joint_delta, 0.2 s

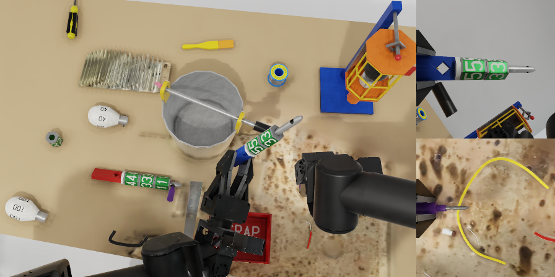R joints -78 -44 114 -110 159 -53 -38, 368 -208 14, -1 0 -100, -99 -16 1, 14. L joints -10 25 -71 -110 -13 23 60, 371 -38 194, 97 -17 18, -5 -84 -54, 30. Camera 159 1 1087, 27 3 -96, 10 -99 0

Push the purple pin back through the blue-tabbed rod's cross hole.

R499501500502500502499486 L500500500500500500500470
